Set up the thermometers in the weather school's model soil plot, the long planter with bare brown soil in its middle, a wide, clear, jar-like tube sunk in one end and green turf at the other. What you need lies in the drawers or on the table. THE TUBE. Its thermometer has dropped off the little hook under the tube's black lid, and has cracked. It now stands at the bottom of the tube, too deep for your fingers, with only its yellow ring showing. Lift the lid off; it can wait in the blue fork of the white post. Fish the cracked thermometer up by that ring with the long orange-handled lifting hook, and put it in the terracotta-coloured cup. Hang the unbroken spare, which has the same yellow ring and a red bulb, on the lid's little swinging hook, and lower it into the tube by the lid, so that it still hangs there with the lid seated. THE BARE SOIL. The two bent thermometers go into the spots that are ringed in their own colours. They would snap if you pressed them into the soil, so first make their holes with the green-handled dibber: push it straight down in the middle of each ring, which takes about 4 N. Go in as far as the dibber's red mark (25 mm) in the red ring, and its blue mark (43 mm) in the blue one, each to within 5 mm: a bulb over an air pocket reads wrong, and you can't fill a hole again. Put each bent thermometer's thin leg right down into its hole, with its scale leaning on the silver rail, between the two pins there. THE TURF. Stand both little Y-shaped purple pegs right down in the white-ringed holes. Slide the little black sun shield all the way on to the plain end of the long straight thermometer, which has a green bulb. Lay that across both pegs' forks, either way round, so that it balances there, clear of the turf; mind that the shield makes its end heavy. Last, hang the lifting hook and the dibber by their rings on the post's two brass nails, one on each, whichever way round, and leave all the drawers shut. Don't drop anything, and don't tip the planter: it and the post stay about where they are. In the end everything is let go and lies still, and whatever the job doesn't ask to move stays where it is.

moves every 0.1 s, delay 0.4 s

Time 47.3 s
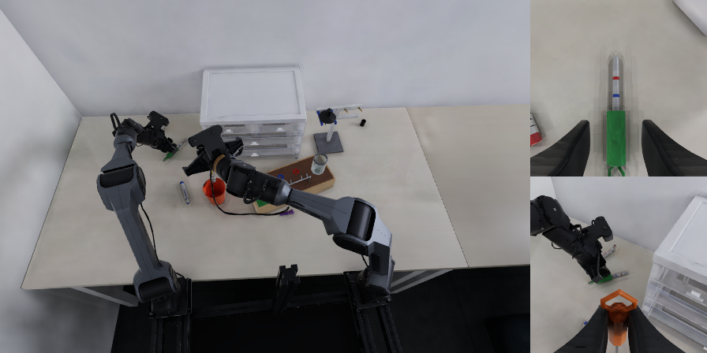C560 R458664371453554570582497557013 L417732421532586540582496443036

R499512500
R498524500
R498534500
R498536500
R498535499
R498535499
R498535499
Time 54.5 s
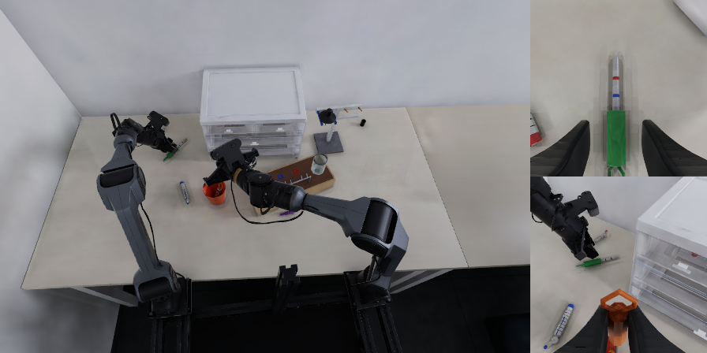C560 R469677371452553570581496559014 L417732421532586540582496443036

R531493501503499501500
R539493502503500501500
R529494502
R528493502502500501500
R531493501503500501500
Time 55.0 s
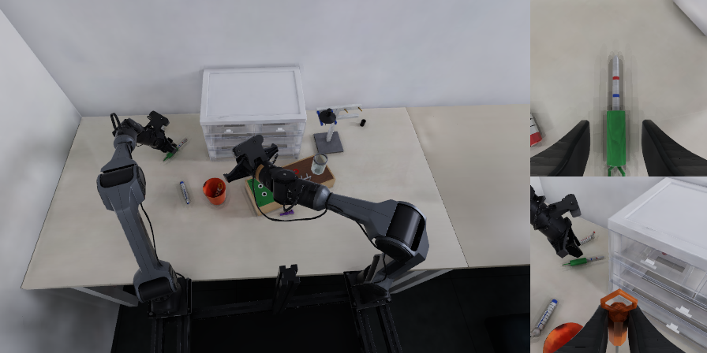C560 R483674373451550571580494559014 L417732421532586540582496443036

R538493502504501501500
R528495502503501501500
R528494502503501501500
R532493502503501502500
R539492502504502502500
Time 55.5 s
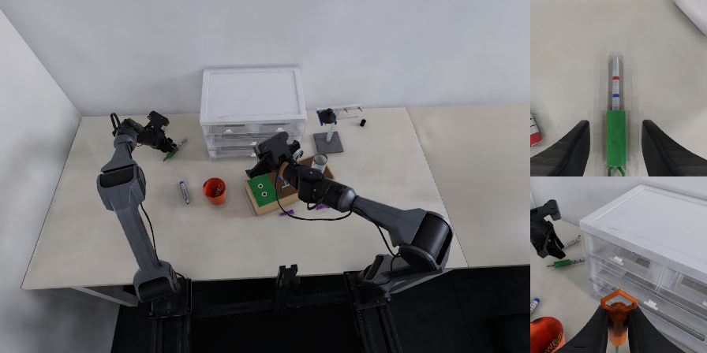C560 R498671375452547574582494557014 L417732421532586540582496443036

R528494502504502501500
R527494501504502501500
R531494502504503501500
R539493502504504501500
R528494502503503501500
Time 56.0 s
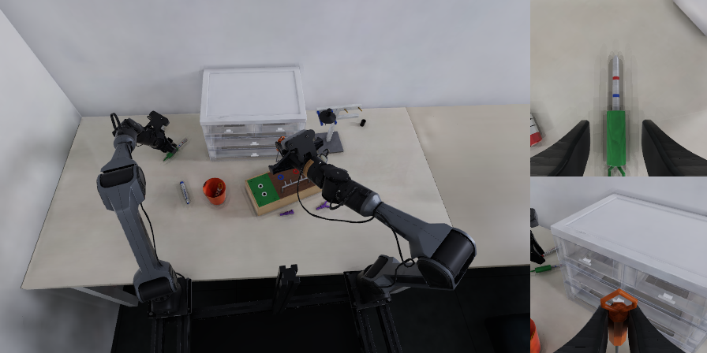C560 R513668377454542578584493553014 L417732421532586540582496443036

R528494502504504500500
R532494503504505501500
R539494503504507501500
R528495502503504500500
R528498505502505500500
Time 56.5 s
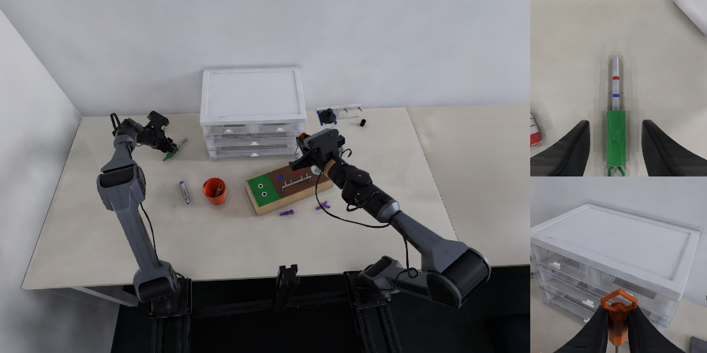C560 R527665378458536583587491548014 L417732421532586540582496443036

R532500508502505499500
R538501510502507499500
R527501507501505499500
R525505511499504498500
R526510516498503498500
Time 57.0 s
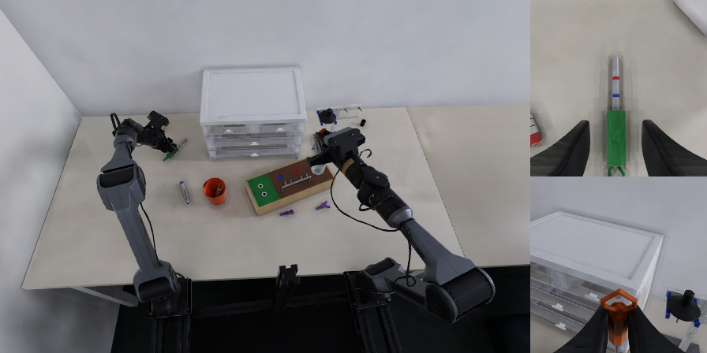C560 R541663380466532588591489539014 L417732421532586540582496443036

R531515521496504498500
R522512518496503499500
R517514521495501499500
R516518526494500500500
R518524531493500500500
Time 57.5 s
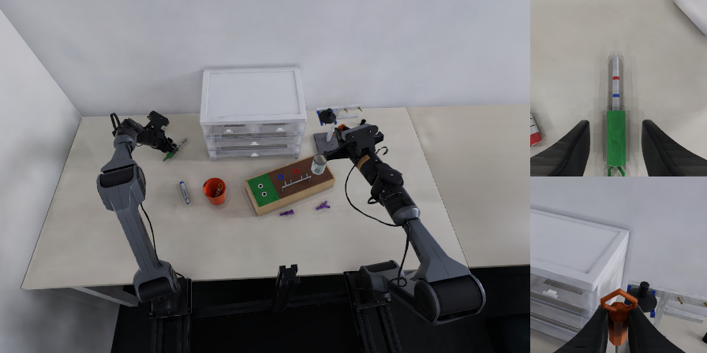C560 R554664385475532591594487531014 L417732421532586540582496443036

R513519524494500500500
R511520524495498500500
R511521527494497501500
R513527531493497501500
R510520524495498501500
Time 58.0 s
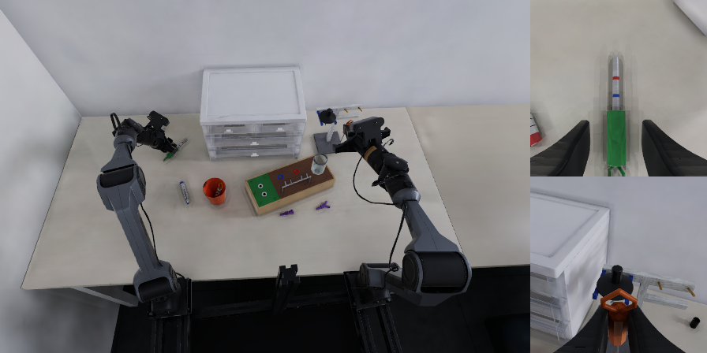C560 R563672395478540589595487529014 L417732421532586540582496443036

R509521524495497502500
R510522527495496502500
R511524529495496502500
R511524527495496502500
R510521524496497502500
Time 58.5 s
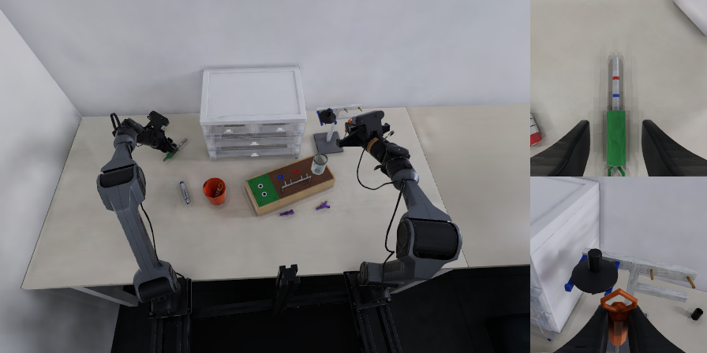C560 R568681404476548585594490532014 L417732421532586540582496443036

R508517521497497502500
R505513518498498502500
R502510516
R500508514
R500505510
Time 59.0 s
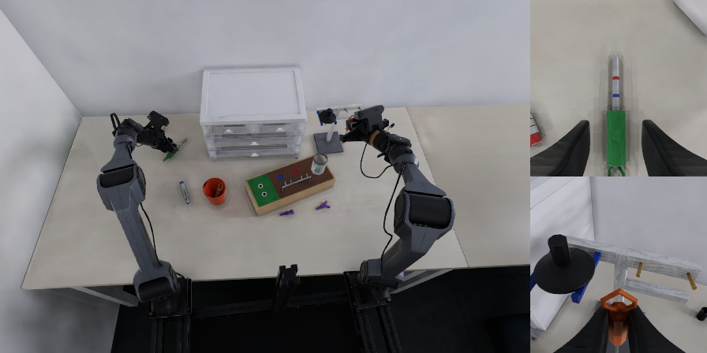C560 R572690414472553580593494537014 L417732421532586540582496443036

R499504510
R498503511
R498503512
R497503512
R496502511
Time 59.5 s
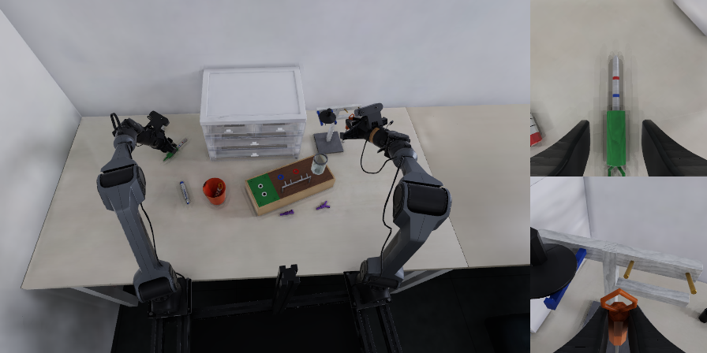C560 R573694419471554579592495538014 L417732421532586540582496443036

R497502508
R497501506
R498500505
R498500505
R498500505
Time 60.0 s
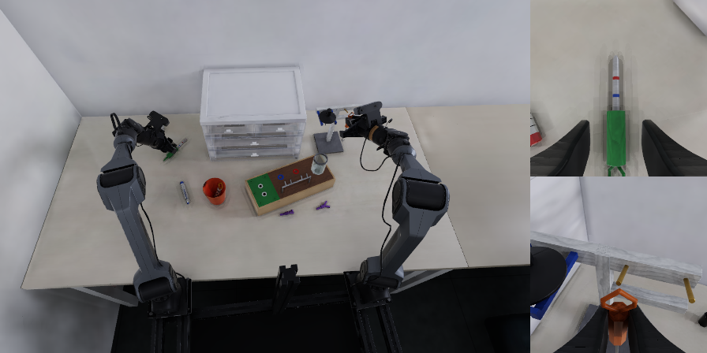C560 R574695422471554579592495538014 L417732421532586540582496443036

R498501505
R498501504
R498501504
R498500504
R498500504
R498501504
R498500504
R498501504
R497502510501500502500
R496504515
R496505517
R496505516
R496504512
R497503511
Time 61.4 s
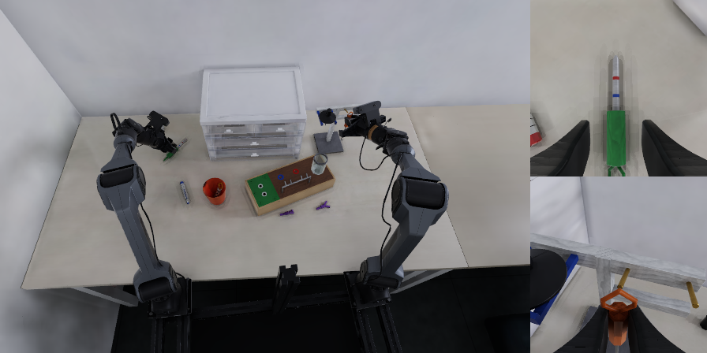C560 R573696423470554579592495538014 L417732421532586540582496443036

R498503511
R499504512
R499506510
R499508508
R499507507501501501500
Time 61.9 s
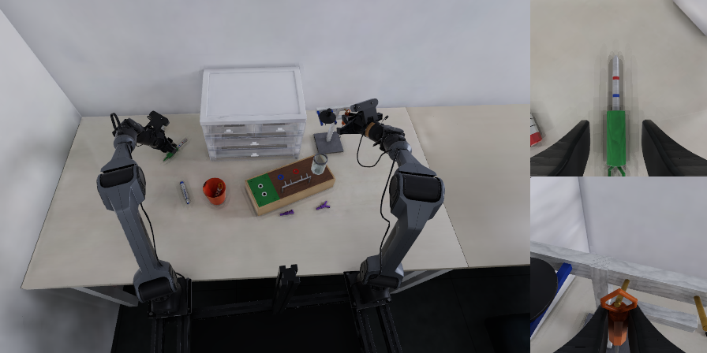C560 R572697427469554578592496539014 L417732421532586540582496443036

R500504506
R500503505
R499502504
R499502504
R499502504
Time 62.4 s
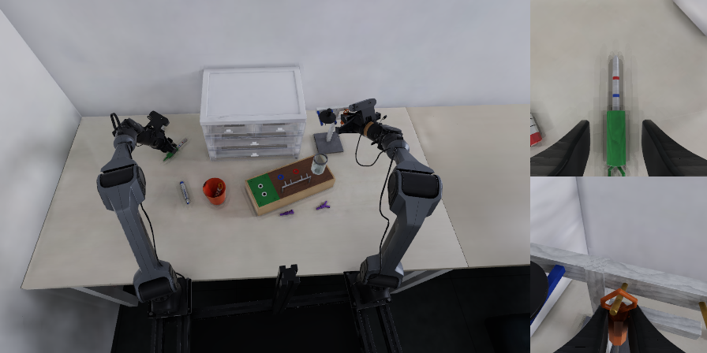C560 R572699429469553579592496539014 L417732421532586540582496443037

R499502503
R499502503
R499502503
R499502503
R499502503
R499502503
R500502503
R500500502
hold
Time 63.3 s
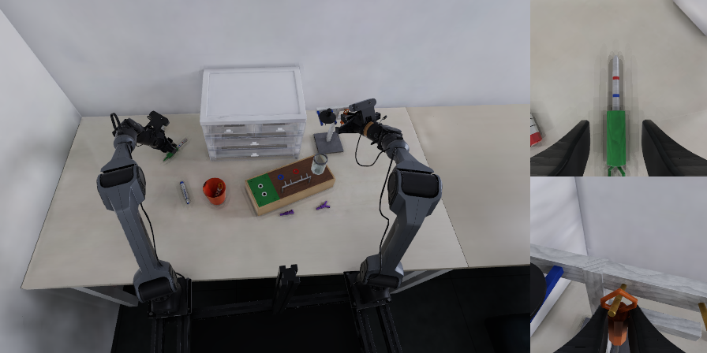C560 R572699429469553579592496539014 L417732421532586540582496443037

R500499501
R500499501
R500499501
R500499501
hold
hold
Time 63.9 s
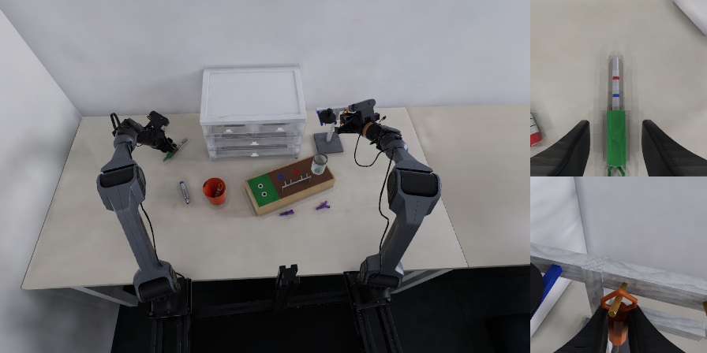C560 R571700429469553579592497539014 L417732421532586540582496443037

R500499501500500500514
R500499502500500500514
R500499501501500500509
hold
hold
hold
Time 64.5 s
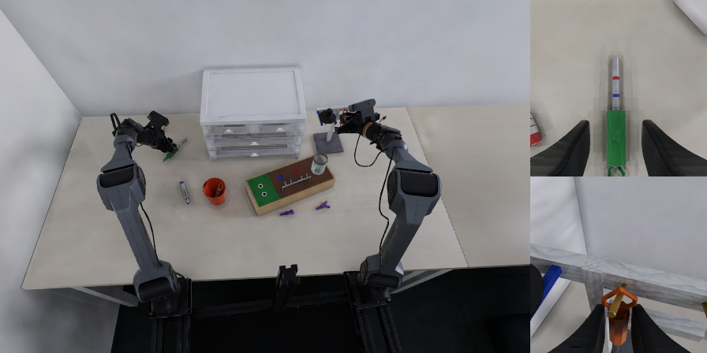C560 R571700430469553579592496539022 L417732421532586540582496443037

R500502500
R500502500
R500502500
hold
hold
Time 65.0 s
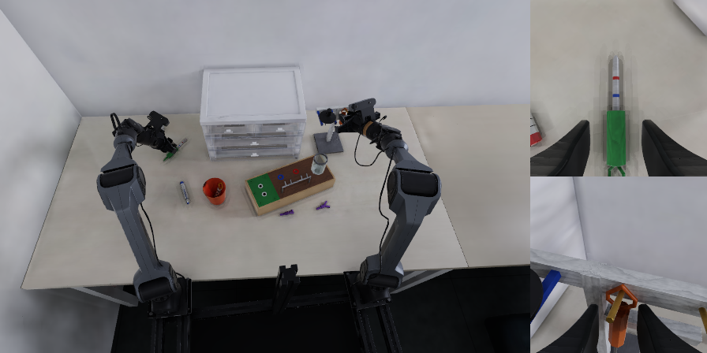C560 R572700430469552580592496539026 L417733421532586540582496443037

hold
L502509502
L503517503
L503520503
L502521504
L503518504
L504515504500501500500
L504511503
L505510504
L505508505
L505508506
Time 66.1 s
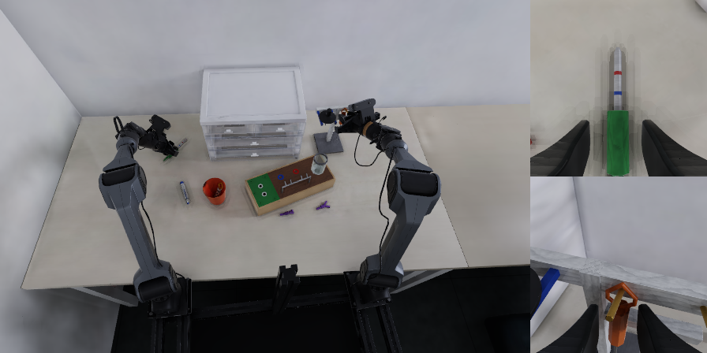C560 R572700430469552579592496539026 L417739421532586539582495443037

L505509506
L504507506
L503504505
L503502505
L502500504
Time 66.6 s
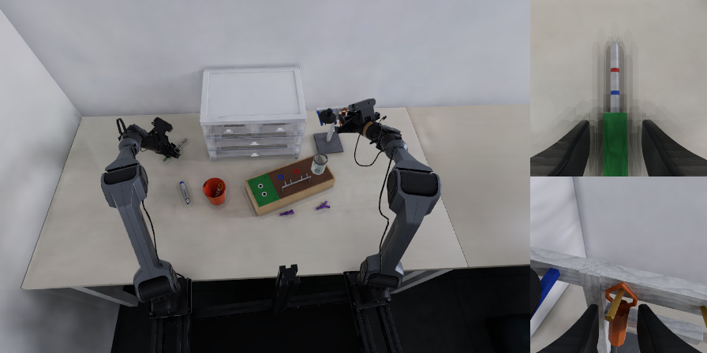C560 R572700430469552579592496539026 L418742422533587537582494443037

L503501504
L502501504
L503501504
L503501504
L503501503
L503501503
L502501503
L502501503
L502501503
L503501503
L503501504
L503502505
L503502505
L503502504
L503501503
L503501503
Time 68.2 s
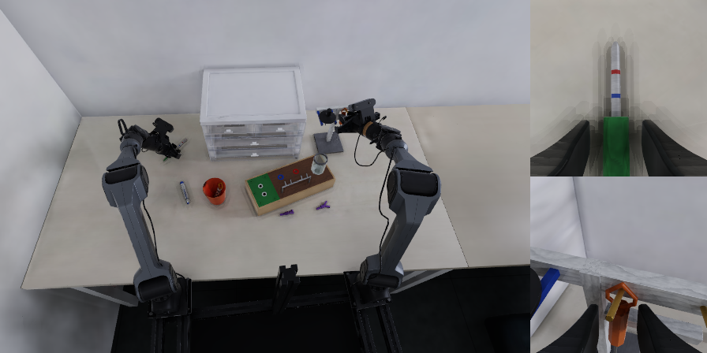C560 R572700430469552579592496539026 L418744422533587538582494443037

L503501503
L503501503
L503502502
L503502502
L503501502
L502501502
L502501502
L502501502
L502501502
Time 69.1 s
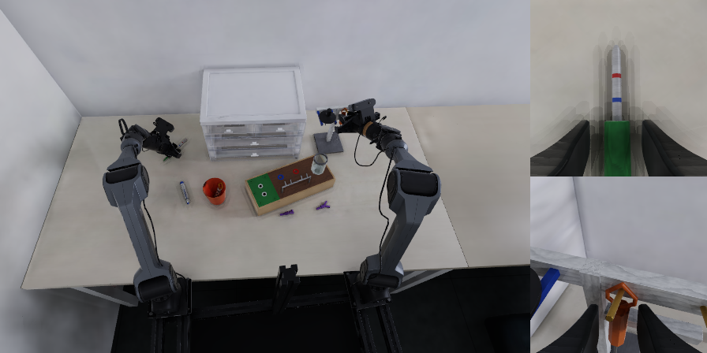C560 R572700430469552579592496539026 L419744423533587538581495442037

L501501502
L501501502
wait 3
L500500501500500500495
L500500501500500500495
L500500500500500500490
L500500500500500500490
L500500500500500500490
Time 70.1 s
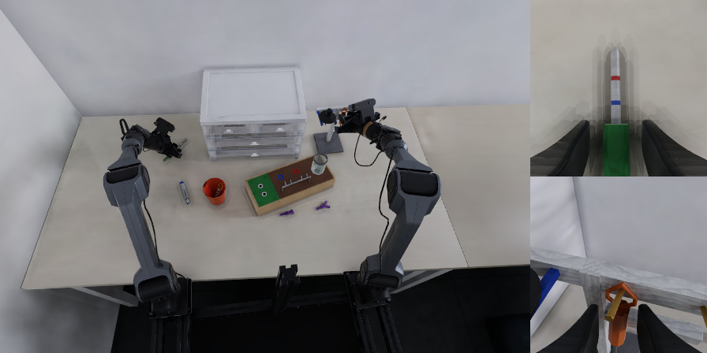C560 R572700430469552579592496539026 L419744423533586538582495442036

L500500500500500500490
L500500500500500500490
L500500500500500500491
L500500499500500500495
R504495489 L501489499500500500495
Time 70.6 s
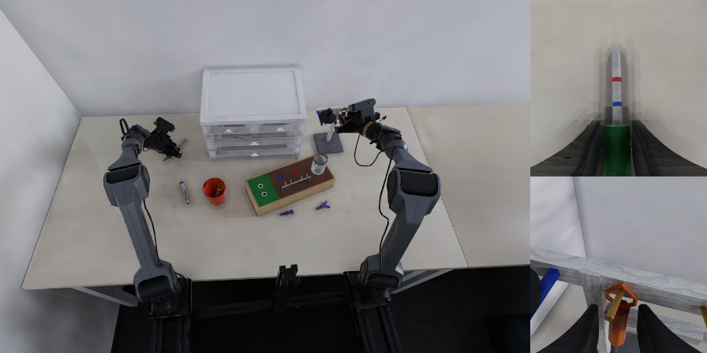C560 R572700430469552579592496539026 L419744424533586538582495442020

R508489478 L501476498500499500495
R510486467 L506467490497494497505
R510484462 L510462481495490494500
R502488459502500499500 L514468474493488492500
R495493457503500497500 L515477471492488492500
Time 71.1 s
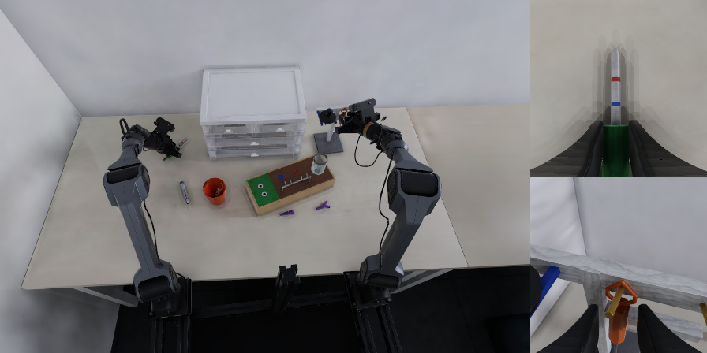C560 R572700429469553579592496538027 L419743424532586539582495443017

R490496457504499496500 L515483472491488492500
R481494463506497496505 L515484473492488492500
R472492469508495496505 L514483474493488492500
R465490473509493495500 L514482474493488492500
R471491481507494496500 L511486480495491494500
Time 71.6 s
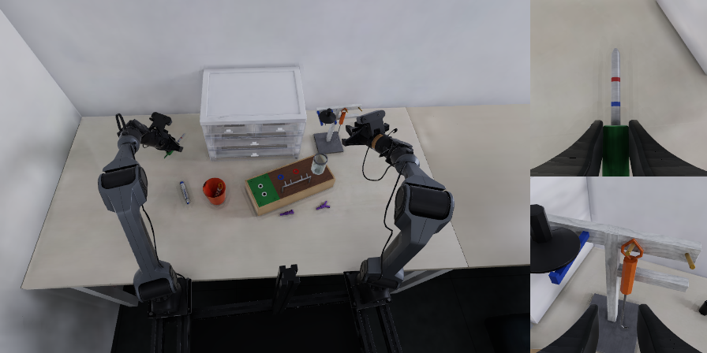C560 R574696413470553580592494538027 L423731419533586540588487455018

R471491481507493496500 L512486480495491493500
R468491480507493496500 L513485478495490493500
R463492476508491495500 L515483475494488492500
R470493481507493496500 L512486480495491494500
R472493481507493496500 L512485480495491494500
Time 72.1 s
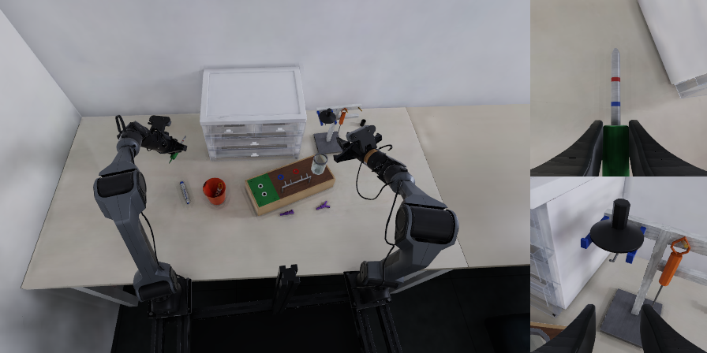C560 R565694401467548582588485544031 L428724411535586539592476471018

R469492479508492496500 L512485477495490493500
R464492476509491495500 L514483473495488492500
R472493481508493496500 L512486479496491493500
R472493481508493497505 L512486479496490493500
R470492479508492497505 L513484477496489493500
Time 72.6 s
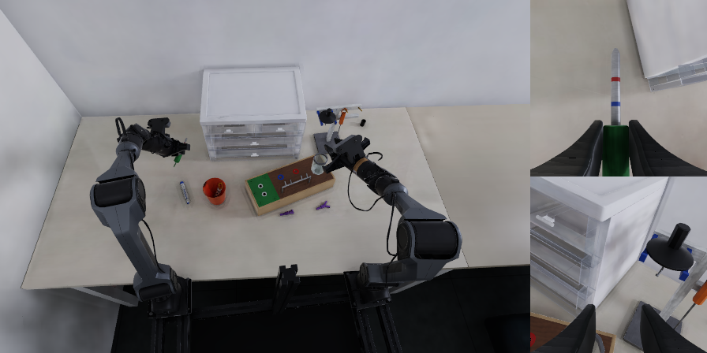C560 R553692392461542582582475552031 L433718405536585539593467485018

R464491476509490496500 L515482474496488492500
R472492481507492496500 L512486480497491494500
R472492481508492497500 L512485480497490494500
R470493479508491497500 L512484477497489493500
R465493476509489495500 L514481474497488492500
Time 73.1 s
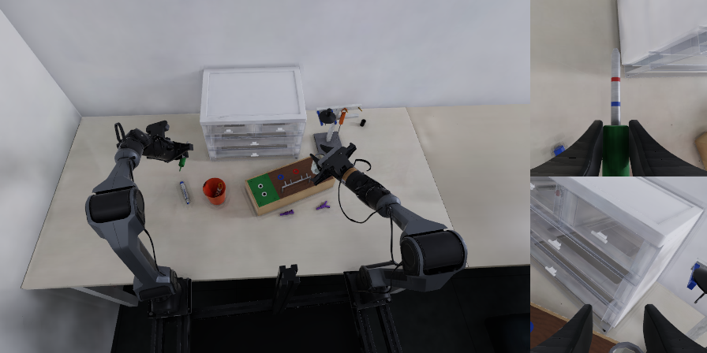C560 R540691383454537581573464558035 L438711397538583541591458500018

R473493481507492497500 L511486481498491494500
R473492481507492497500 L513487481498491493500
R471492479507491497500 L516486479497490492500
R466492475508489496500 L519483476497488490500
R475495481507492497500 L514487483498491492500
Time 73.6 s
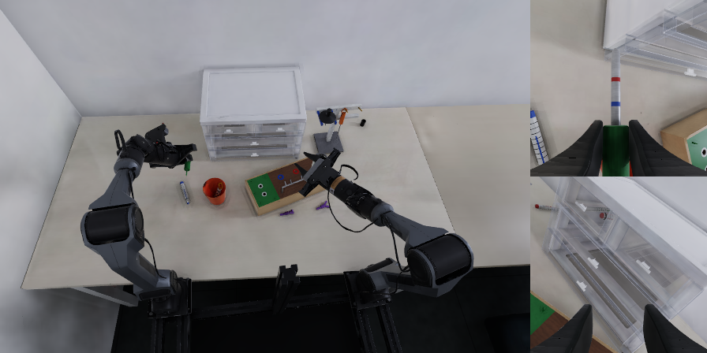C560 R527689374444531577561453564035 L443704389539581544586451514018

R475495481507493497500 L517488484497491492500
R472495479507492497500 L521489484496492491500
R466493476508490497500 L526487482495491489500
R474494482506492497500 L520490485496493492500
R485495491504496499500 L526492486494493491500
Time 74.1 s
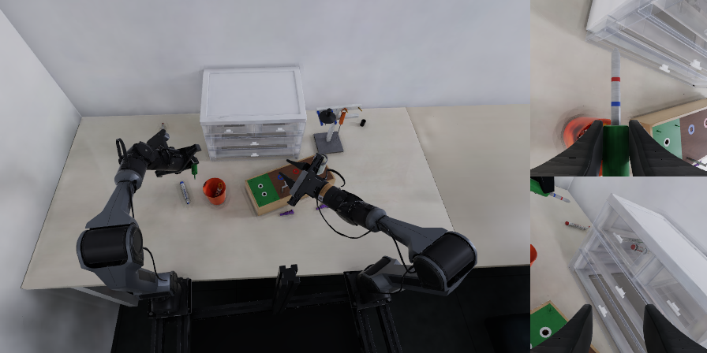C560 R515687366435527571549443566036 L450698383542578546578443526018

R494497498 L532493487493493489500
R498499500 L534493487492493489500
R499499500 L537494490490493489500
R499498500 L539496493489494489500
R499498500 L539496496489495489500
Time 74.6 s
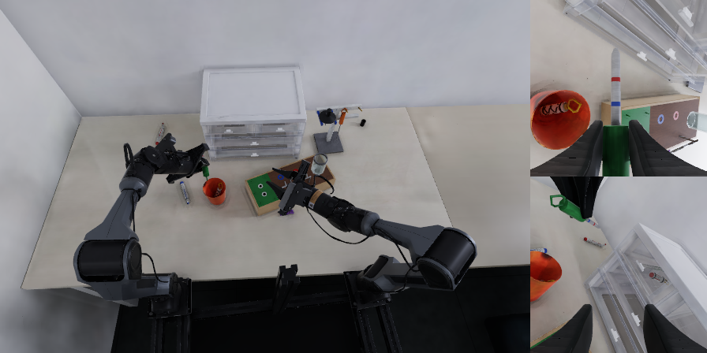C560 R506686358429524566539436566036 L460693378547575546567435536018

R499498500 L540498499489495490500
R499498500 L541499500488494491500
R499498500 L539499500488494492500
R499498500 L527499500491496494500
R499498500 L521500501493496495500
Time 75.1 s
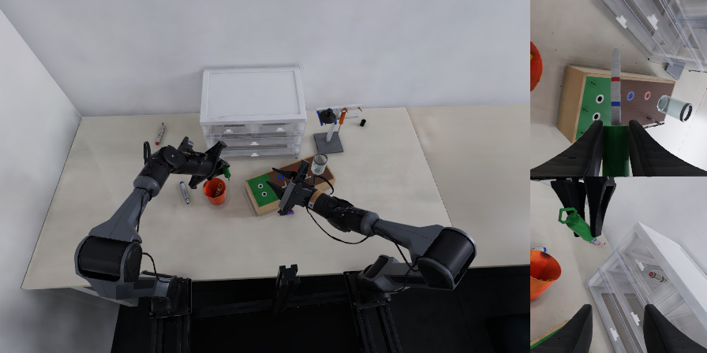C560 R506686358429524566539436566036 L475691375556573540554432550018

L519500501494497496500
L519500501494497496500
L517499501495497496500
L513499501496497497500
L511500501497498498500
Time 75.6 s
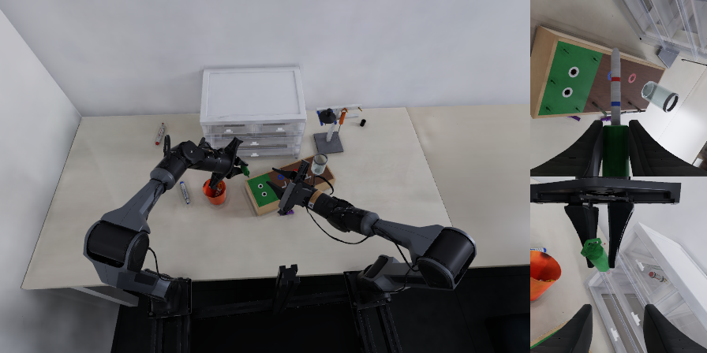C560 R506686358429524566540436566036 L488691376561572533545434561018

L510500501497498498500
L509500502497498498500
L509500501497498498500
L508499501497498498500
L505500501
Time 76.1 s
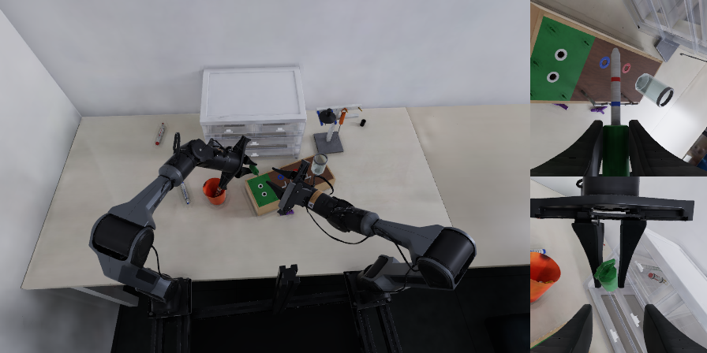C560 R506685358429524566540436566036 L494691376563571530540437566018

L502500502
hold
hold
hold
R493502505500500501500
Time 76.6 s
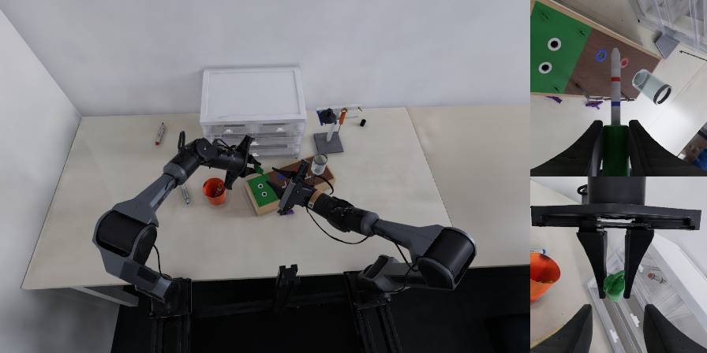C560 R506685358429523566540436565036 L497691376564571529537438569018

R488502509501499502500
R487502510
R488501509
R490500507
R491501506501499501500
R495501504
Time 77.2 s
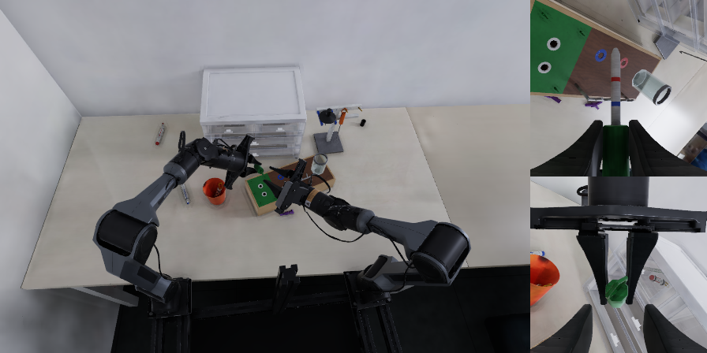C560 R504686360429523566540436566036 L497691377564571529537438569018

R495501504
R495500504
R494500505
R494501504
R496501502
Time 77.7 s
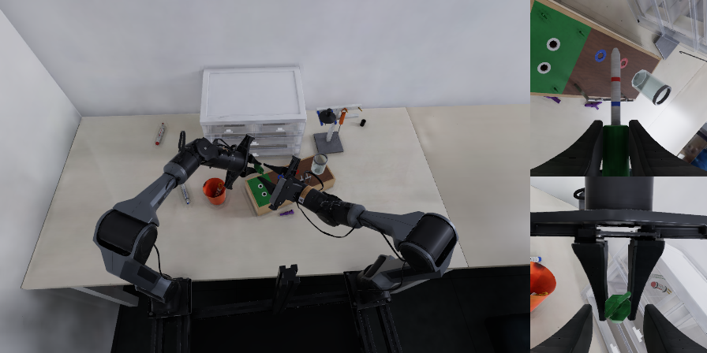C560 R500687362428521566541436565036 L497691377564571529537438569018

R498500501
hold
hold
hold
hold
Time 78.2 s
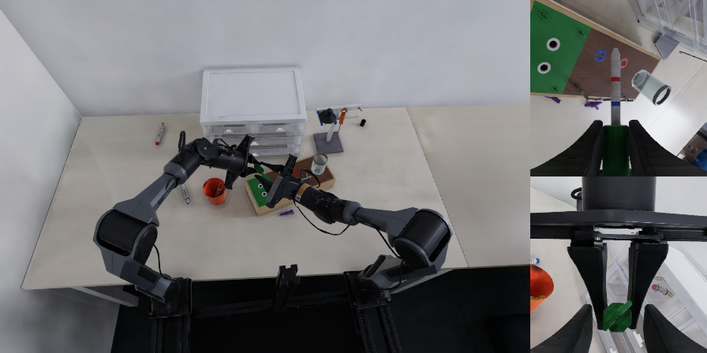C560 R498687364428521566541436565036 L497691377564571529537438569018

R500501499500500500495
R500501500500500500495
R500501500500500500490
R500501500499500500490
R500500500500500500490
R500500500500500500490
R500500500500500500490
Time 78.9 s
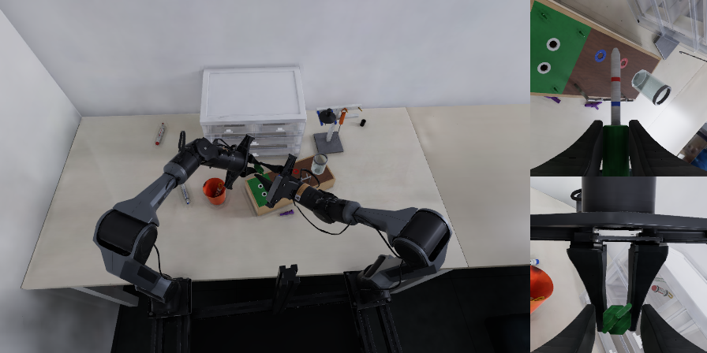C560 R498687364427521566541436565030 L497691377564571529537438569018

R501500500500500500491
R501500500500500500495
R500500500500500500495 L500500500500500501515
R500500499500500500495 L500500499500500501515
R500500499500500500505 L500500500500500500509
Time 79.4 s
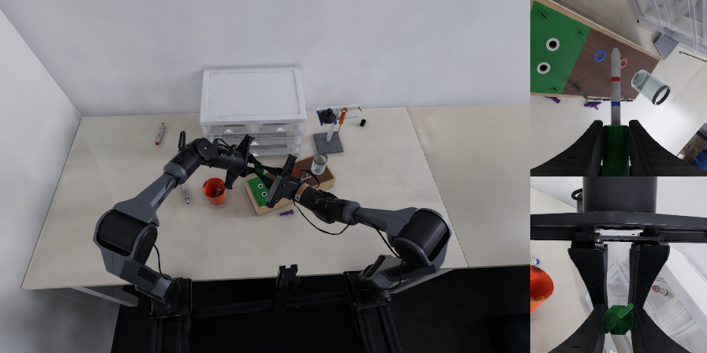C560 R498687364427521565541436565018 L497691377564571529537438569018

hold
hold
hold
hold
hold
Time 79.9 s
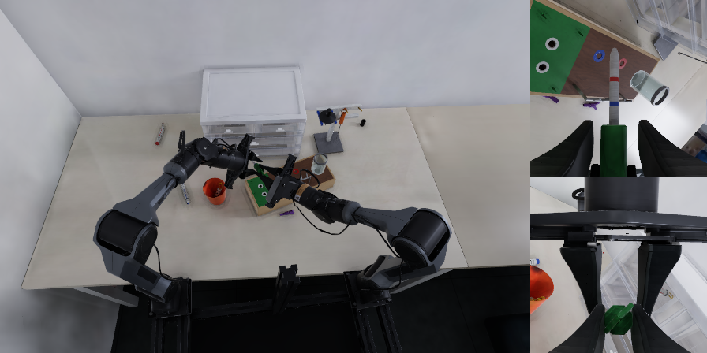C560 R498687364427521565540436565018 L497691377564571529536438570031

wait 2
R504502503492502501500 L491492496
R507504507484504502500 L483483493
R509505509479507503500 L478481504501503498511
R511504511478509503500 L476483518502505495511
R511504510480509502500 L481489531504508491514
R511503509482509501500 L486495537506509488509
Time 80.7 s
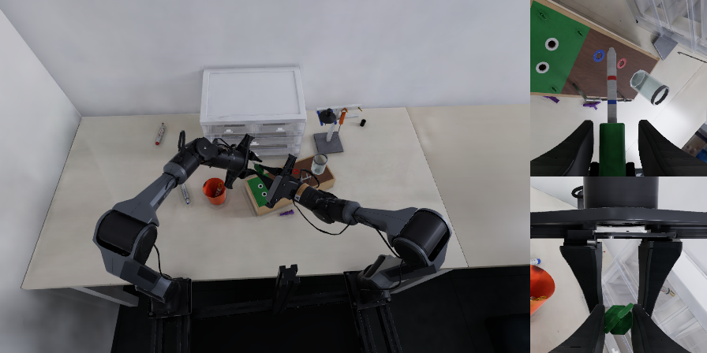C560 R498688365428523565542439568018 L496690377564571530536438569031

R510502508485508501500 L490498534506509488500
R511502509484510501500 L495498520504507492500
R512503510483512501500 L499497507502504496500
R514503511482514501500 L501496499500503498500
R515503511481515501500 L502496497
